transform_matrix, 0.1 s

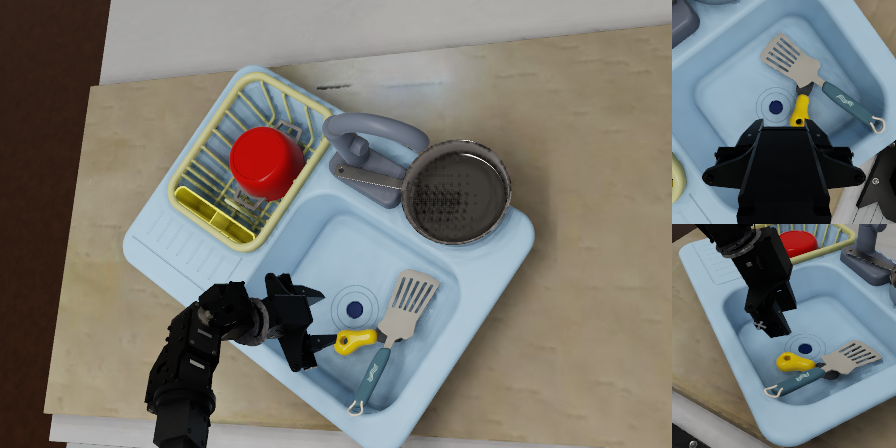R 227 6 92, 15 -31 -94, -92 -39 -2, 41. Camera 150 -249 799, 24 32 -92, 8 -95 -31
matrix: 0.361 -0.921 0.148 0.227 -0.868 -0.390 -0.309 0.006 0.342 -0.016 -0.939 0.092; gripper: 0.041

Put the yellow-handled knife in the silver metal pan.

matrix: 0.326 -0.937 0.126 0.220 -0.887 -0.350 -0.302 0.000 0.327 -0.013 -0.945 0.080; gripper: 0.040
